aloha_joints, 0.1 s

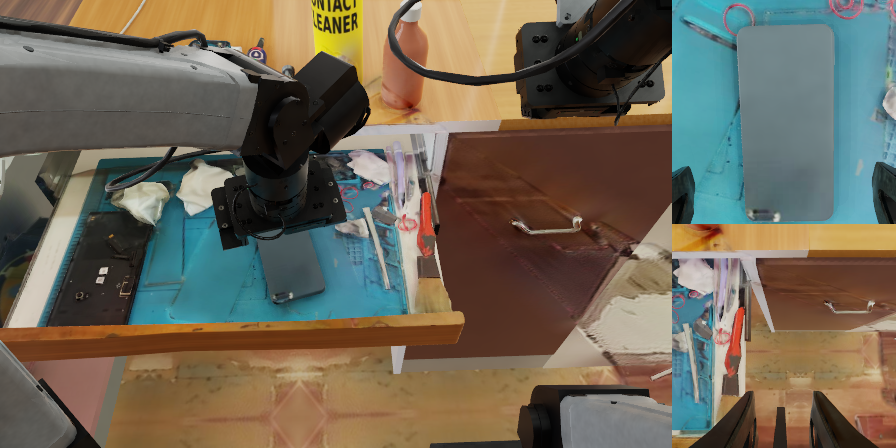R joints -2 65 70 -63 -1 -2, 274 -225 249, 53 0 -85, 0 -100 0, 29. L joints -42 96 62 -46 -16 -55, 276 38 78, 31 10 -94, 25 -97 -1, 88. Camera -92 -30 545, 62 0 -79, -3 -100 -2
[-0.728, 1.674, 1.090, -0.805, -0.281, -0.953, 0.90, -0.031, 1.132, 1.224, -1.108, -0.015, -0.027, 0.29]

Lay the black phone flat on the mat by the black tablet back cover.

[-0.710, 1.736, 1.046, -0.690, -0.278, -0.932, 0.90, -0.031, 1.132, 1.224, -1.108, -0.015, -0.027, 0.29]
